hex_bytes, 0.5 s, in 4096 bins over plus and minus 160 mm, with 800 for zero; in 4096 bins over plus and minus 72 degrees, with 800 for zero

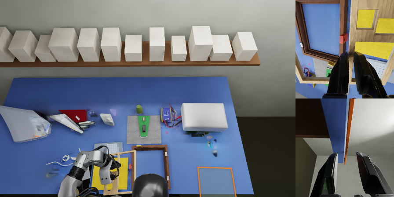R 377 1091 -22, 52 0 85, -1 -100 1, 27. L -153 955 136, 36 93 -7, -93 36 -6, 8. Camera 1095, -1 89 46, 100 1 0

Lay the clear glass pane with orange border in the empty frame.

87C8058D0800800800FFF800800800800800800FFF
